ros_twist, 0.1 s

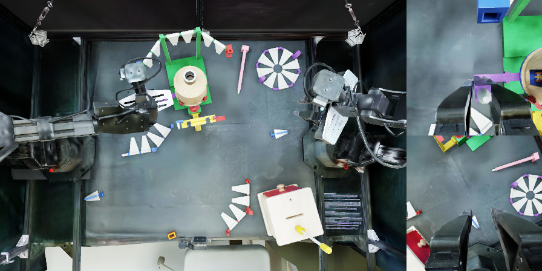R 95 -244 301, 22 47 -85, 91 -41 1, 24. L 175 162 127, 52 12 -84, 21 -98 0, 9. Camera -20 6 857, 9 -2 -100, -1 -100 2

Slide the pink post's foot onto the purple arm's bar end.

right_twist: {linear: {x: 0.000, y: 0.000, z: 0.000}, angular: {x: 0.00, y: 0.00, z: 0.00}}
right_gripper: {position: 0.024}
left_twist: {linear: {x: 0.005, y: -0.028, z: 0.004}, angular: {x: 0.00, y: 0.00, z: 0.00}}
left_gripper: {position: 0.000}
